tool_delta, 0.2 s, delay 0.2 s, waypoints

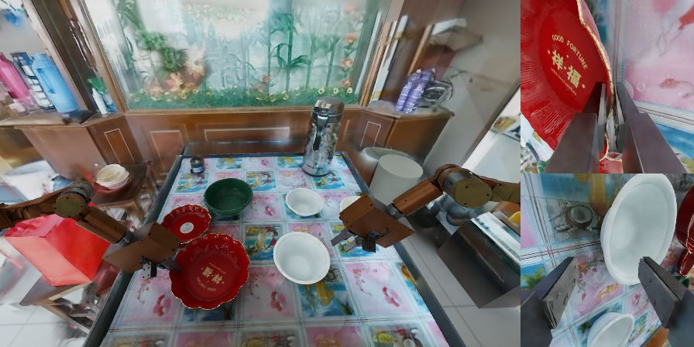R 220 494 318, -57 82 -1, -82 -57 -1, 41. L -225 544 278, 52 85 -1, -85 52 -2, 4. Base. Camera 597, 0 62 78, 100 0 0

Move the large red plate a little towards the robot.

R500500500500501500499 L526530464501499501496 B500500499
